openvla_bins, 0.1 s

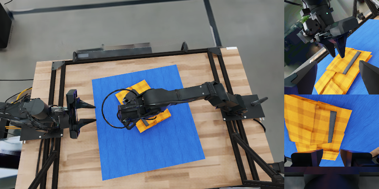R -19 66 818, -24 8 97, -74 63 -24, 41. L -191 75 738, 99 -1 11, -2 96 28, 49. Camera 966, -2 -38 -92

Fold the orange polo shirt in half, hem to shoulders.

127 130 135 128 131 128 132 128 128 128 128 128 128 157
